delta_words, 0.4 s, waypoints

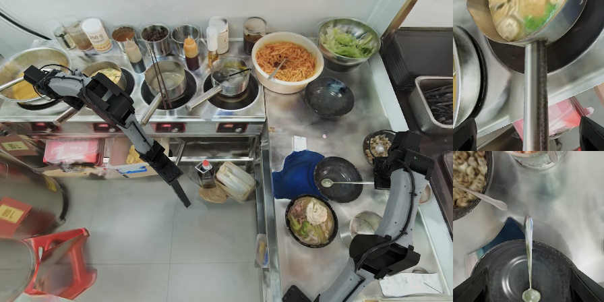R 540 779 277, 34 93 14, -9 18 -98, 59. L -636 789 644, -25 80 55, 75 52 -41, 78. Camera 965, 0 90 44, 100 0 0

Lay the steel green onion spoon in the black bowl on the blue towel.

R down 8 tipnear 1 tipleft 1 open 1 L right 0 tipaway 0
